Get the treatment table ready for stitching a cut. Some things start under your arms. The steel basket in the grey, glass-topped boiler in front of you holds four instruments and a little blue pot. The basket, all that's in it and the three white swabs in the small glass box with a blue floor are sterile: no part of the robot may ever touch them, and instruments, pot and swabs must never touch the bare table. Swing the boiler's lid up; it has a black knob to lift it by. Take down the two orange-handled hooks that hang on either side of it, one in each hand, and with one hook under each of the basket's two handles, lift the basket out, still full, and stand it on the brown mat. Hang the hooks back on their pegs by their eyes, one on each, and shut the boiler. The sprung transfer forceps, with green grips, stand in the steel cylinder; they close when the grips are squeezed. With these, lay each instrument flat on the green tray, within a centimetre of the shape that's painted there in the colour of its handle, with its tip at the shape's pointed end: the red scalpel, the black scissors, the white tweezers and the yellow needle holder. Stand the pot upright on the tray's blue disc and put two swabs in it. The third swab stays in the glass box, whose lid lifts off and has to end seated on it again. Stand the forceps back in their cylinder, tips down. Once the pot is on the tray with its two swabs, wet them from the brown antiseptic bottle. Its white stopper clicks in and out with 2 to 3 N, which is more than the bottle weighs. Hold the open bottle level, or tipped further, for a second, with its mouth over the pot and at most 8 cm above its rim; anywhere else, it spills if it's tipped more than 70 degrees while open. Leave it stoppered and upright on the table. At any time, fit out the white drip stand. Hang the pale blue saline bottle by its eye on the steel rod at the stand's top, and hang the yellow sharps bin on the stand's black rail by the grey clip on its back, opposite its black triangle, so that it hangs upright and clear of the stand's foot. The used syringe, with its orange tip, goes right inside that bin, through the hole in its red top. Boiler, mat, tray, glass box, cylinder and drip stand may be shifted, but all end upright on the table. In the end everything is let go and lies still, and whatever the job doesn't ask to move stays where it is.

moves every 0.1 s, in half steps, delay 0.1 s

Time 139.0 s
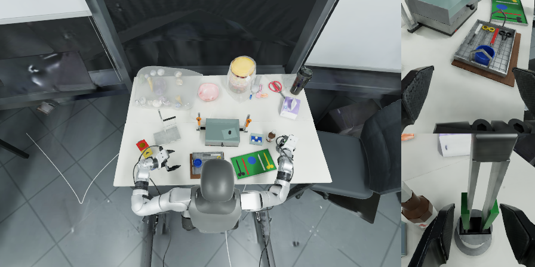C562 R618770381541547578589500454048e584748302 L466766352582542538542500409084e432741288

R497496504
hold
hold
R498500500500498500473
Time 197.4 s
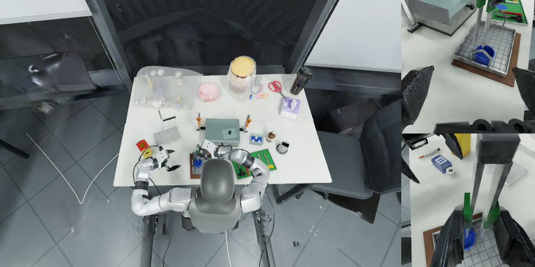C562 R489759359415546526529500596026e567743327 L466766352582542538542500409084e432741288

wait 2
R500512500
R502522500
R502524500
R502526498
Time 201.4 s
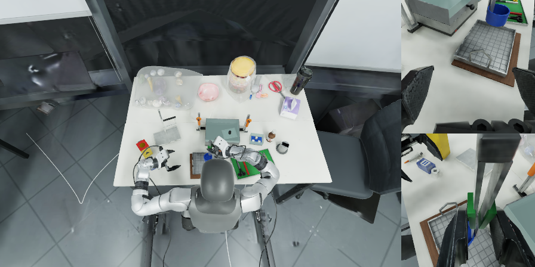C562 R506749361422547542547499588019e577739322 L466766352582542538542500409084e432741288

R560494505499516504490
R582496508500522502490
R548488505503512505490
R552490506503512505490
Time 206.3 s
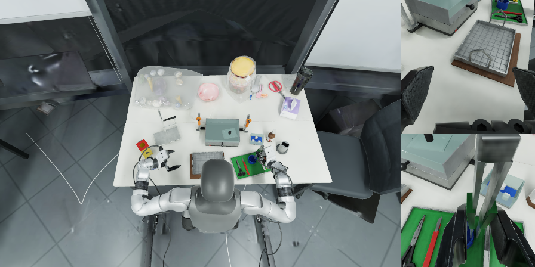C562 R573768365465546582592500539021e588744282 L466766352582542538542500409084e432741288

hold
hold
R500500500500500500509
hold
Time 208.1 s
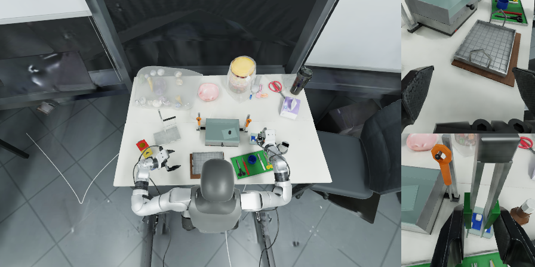C562 R577754385491544589600500510026e587743301 L466766352582542538542500409084e432741288

R514506542494522499500
R511498546498522500500
R511502536498518498500
R509500522499512496500
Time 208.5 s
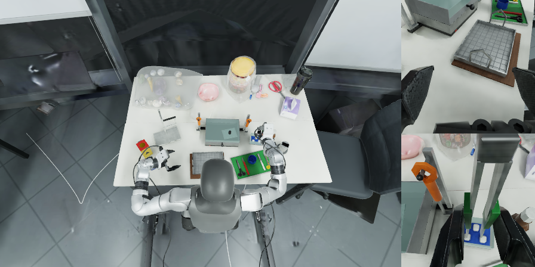C562 R578755392502546589600501497026e583744309 L466766352582542538542500409084e432741288

R506504517498508498500
R504504517500506498500
R503506521500506498500
R503502521502506498500
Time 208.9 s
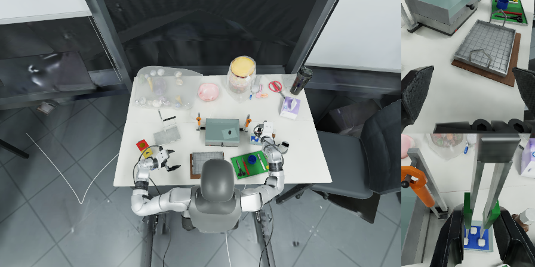C562 R580757395507547588600501492026e581744312 L466766352582542538542500409084e432741288

R501502520502508498500
R501500518503508496500
R499498518503504496500
R500494512
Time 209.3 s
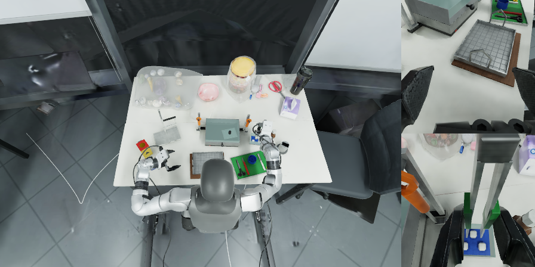C562 R580759397511548587599501487026e580745314 L466766352582542538542500409084e432741288

R499492510
R493490507
R493490507
R493490507
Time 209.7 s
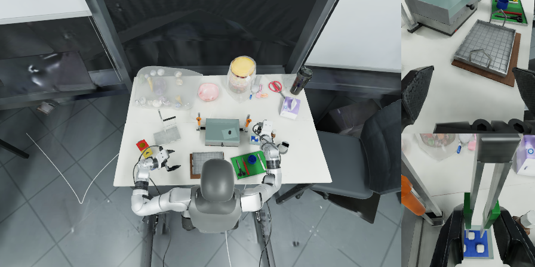C562 R581759397512548587599500486026e579745315 L466766352582542538542500409084e432741288

R493490507
R495492505
R497494504
R498496502
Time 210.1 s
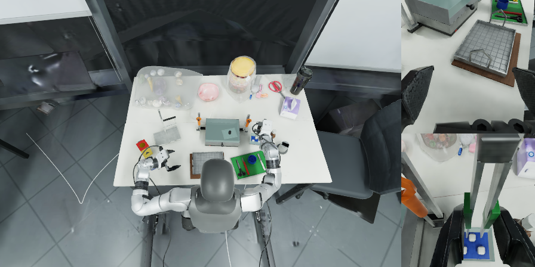C562 R580758398512547588599500486026e579745315 L466766352582542538542500409084e432741288

hold
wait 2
R500514500
R500530500
R502540500
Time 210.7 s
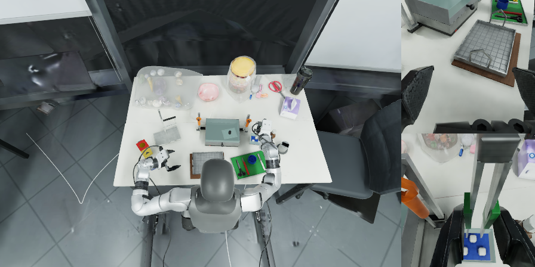C562 R580759399512546588599500487026e579745315 L466766352582542538542500409084e432741288

R504542499
R504534499
R502522498
R502520498
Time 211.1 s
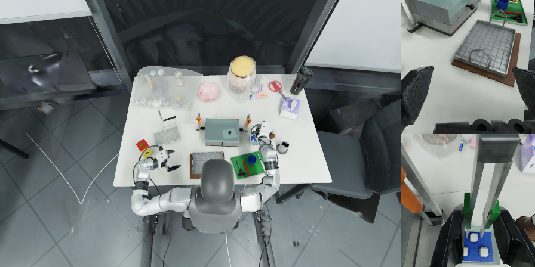C562 R580764399512546588599500487026e578747314 L466766352582542538542500409084e432741288

R503520496
R503522496
R503522496
R503522496
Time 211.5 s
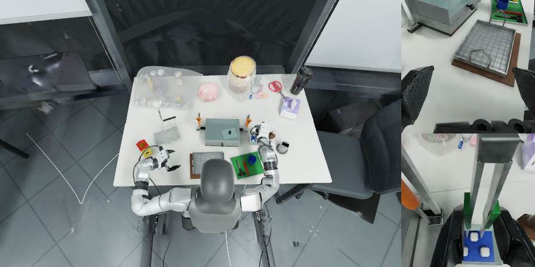C562 R580767399512546588599500487026e578748313 L466766352582542538542500409084e432741288

R503522496
R503516496
R502512498
R503508496
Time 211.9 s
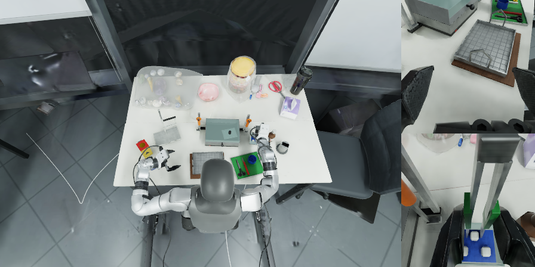C562 R580769399512546588599500487026e577749313 L466766352582542538542500409084e432741288

R503508496
R503506496
R503506496
R502504498
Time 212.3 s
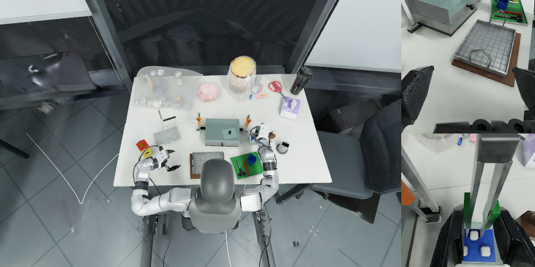C562 R580769399512546588599500486026e577749313 L466766352582542538542500409084e432741288

hold
R502500498500502500490
R502500500
R500500500500502500477
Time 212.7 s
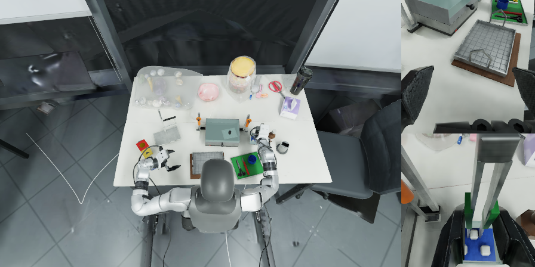C562 R580770398512546588599500486024e577749313 L466766352582542538542500409084e432741288

R500500500500500500478
R498500500500500500478
R498500500500500500478
hold
hold
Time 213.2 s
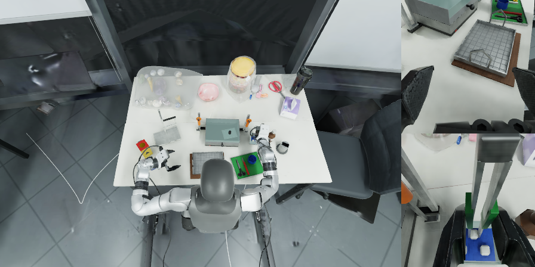C562 R580770398513546588599500486023e577749313 L466766352582542538542500409084e432741288

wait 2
R500472500
R500444500
R494428487
R488426472502496502490
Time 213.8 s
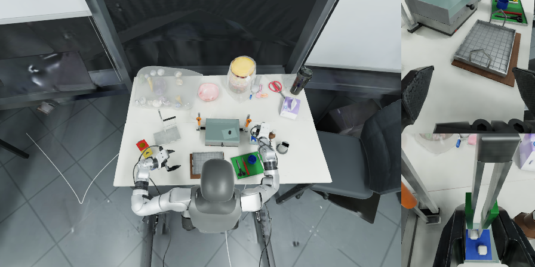C562 R580765398514547587599498485023e578748313 L466766352582542538542500409084e432741288

R479450448500492502490
R474474431500490502490
R472482429500490502490
R472482429502490502490
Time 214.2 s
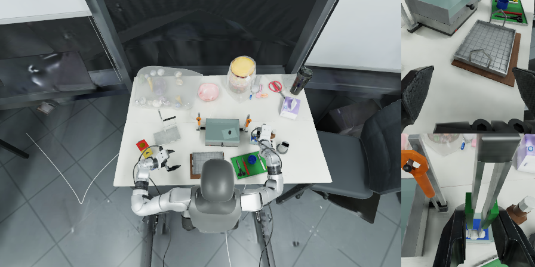C562 R578758389510548587599499489023e581748308 L466766352582542538542500409084e432741288

R472480427502492500490
R472484429502492500490
R472488431504490501490
R475496438502490502490
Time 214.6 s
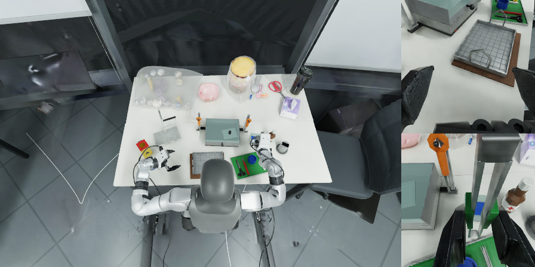C562 R573756376506547588600499494023e583750299 L466766352582542538542500409084e432741288

R480500444502492502490
R482500457502494502490
R490502472
R494510487
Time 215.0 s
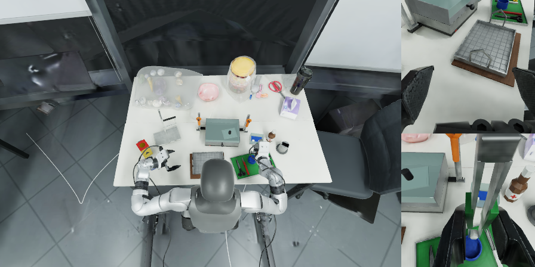C562 R570756367502546589600499498023e583752291 L466766352582542538542500409084e432741288

R499522494
R501528496498498502490
R502526498
R502524498
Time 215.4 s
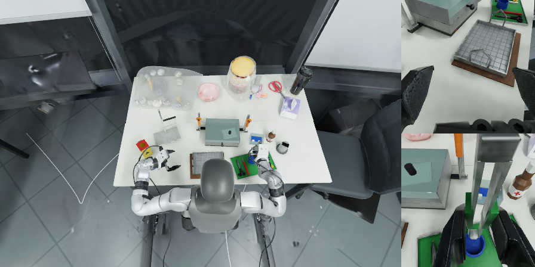C562 R569758366501546589600500499023e582753288 L466766352582542538542500409084e432741288

R500524498
R500524498
R500520498
R500516498
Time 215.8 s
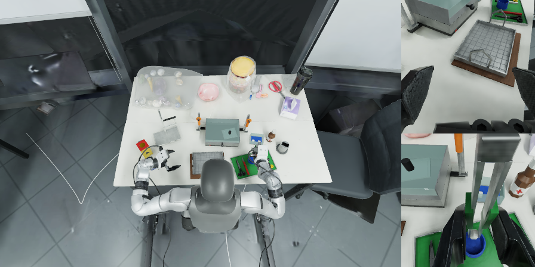C562 R569761366501546589600499500023e581754287 L466766352582542538542500409084e432741288

R502512498
R501510496
R503510496
R503510496
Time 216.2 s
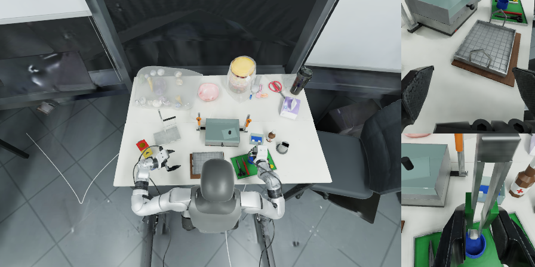C562 R569761366500545589600499500023e581754286 L466766352582542538542500409084e432741288

R502508498
R502506498
R500506498
hold
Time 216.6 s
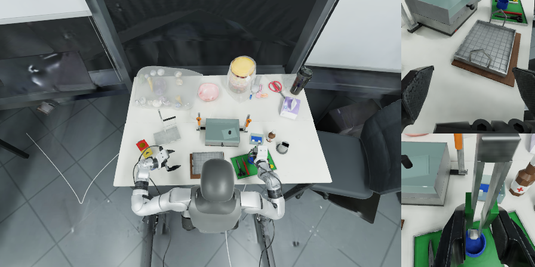C562 R569762366501546589600500500023e581754286 L466766352582542538542500409084e432741288

hold
hold
hold
R500508500
R500518500
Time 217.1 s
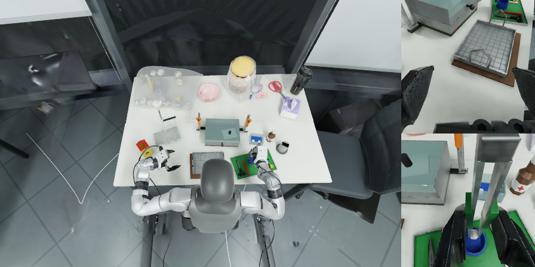C562 R569763365500546589600500500023e581754286 L466766352582542538542500409084e432741288

R500516500
R500512502
R500512502
R500516502
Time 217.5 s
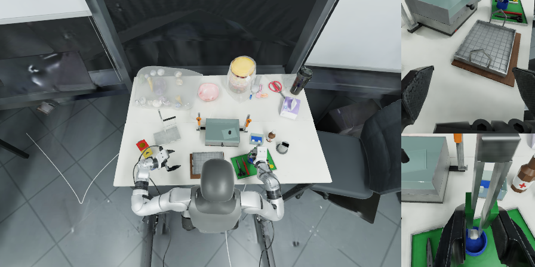C562 R569765365501547589600500499023e580755285 L466766352582542538542500409084e432741288

R500512502
R500510502
R500512500
R500512500
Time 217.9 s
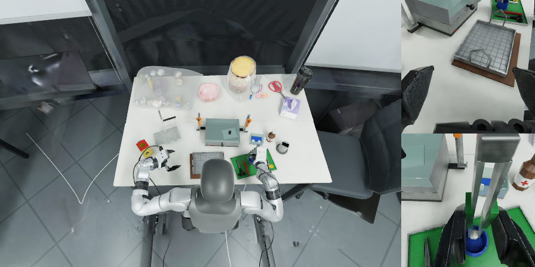C562 R569768366501547588600500499023e580756284 L466766352582542538542500409084e432741288

R498506500
hold
hold
hold
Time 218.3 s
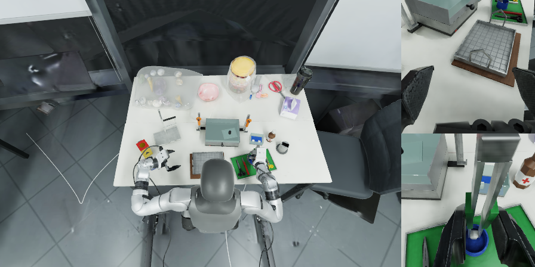C562 R569769366501547588600500499023e579756283 L466766352582542538542500409084e432741288

hold
R498498500500498500509
hold
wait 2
R502498500500500500509
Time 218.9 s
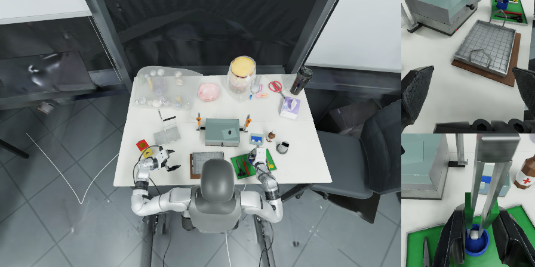C562 R569769366500547588600500500024e579756283 L466766352582542538542500409084e432741288

hold
R502474498
R501450496
R500434512500502500500
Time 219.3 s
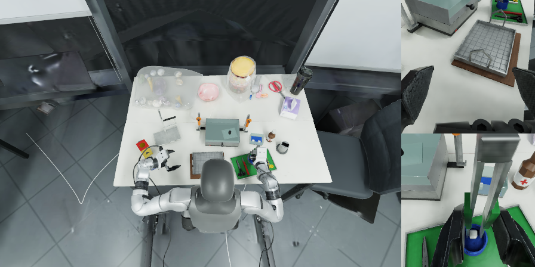C562 R570767365501547588600499499025e580755285 L466766352582542538542500409084e432741288

R502438527500504502500
R509464548498506502500
R519486563495510503500
R518500567495512503500
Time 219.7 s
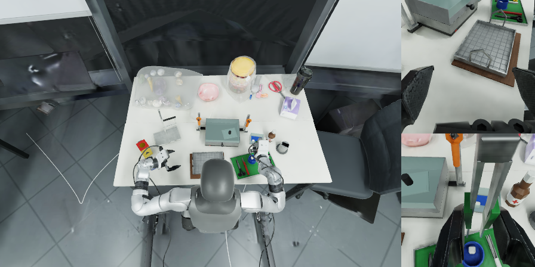C562 R570755372502544590600499498025e582752295 L466766352582542538542500409084e432741288

R519504565494512501500
R519502561496512499500
R516502555498510500500
R515502547498510500500
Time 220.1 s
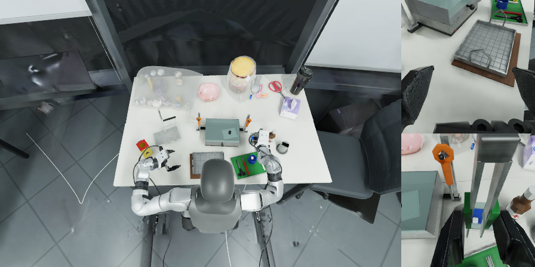C562 R572755383507546589600500492025e581750305 L466766352582542538542500409084e432741288

R509500534500506500500
R506502527
R505506523500504500500
R503504523
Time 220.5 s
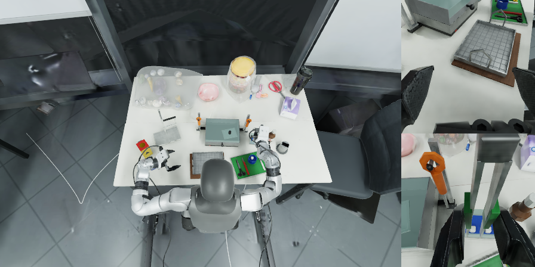C562 R574756388510547588599500489025e580749309 L466766352582542538542500409084e432741288

R503504521
R503504521
R501502520504502501500
R501500520
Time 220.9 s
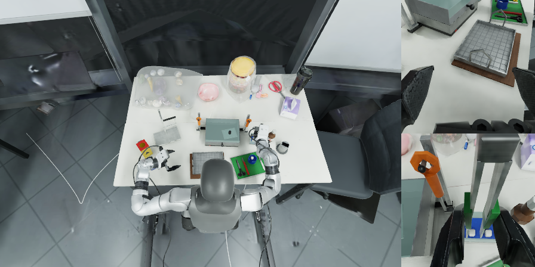C562 R575758391511548587599500487025e579749311 L466766352582542538542500409084e432741288

R500496516
R500492512
R497490508
R497490506
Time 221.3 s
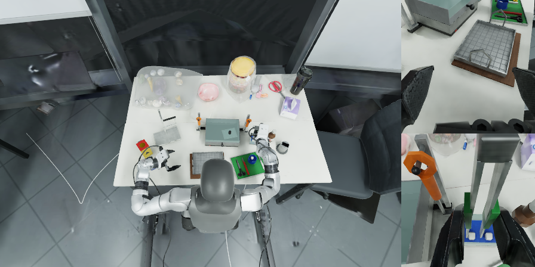C562 R575759392512548587599500487026e579749312 L466766352582542538542500409084e432741288

R497488506
R497488506
R497490506
R499496504
hold
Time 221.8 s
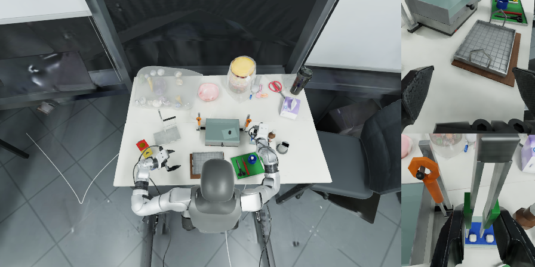C562 R575758393511546588599500487026e579748312 L466766352582542538542500409084e432741288

hold
hold
hold
R498514500
R500530500
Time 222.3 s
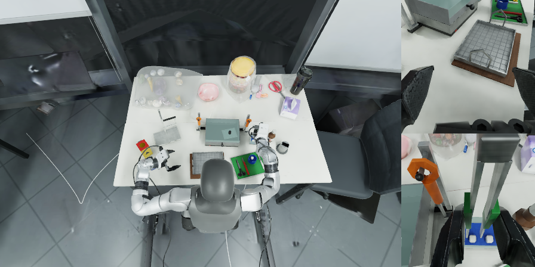C562 R575758393512546588599500487026e579749312 L466766352582542538542500409084e432741288

R500540498
R502540498
R502532498
R502520498
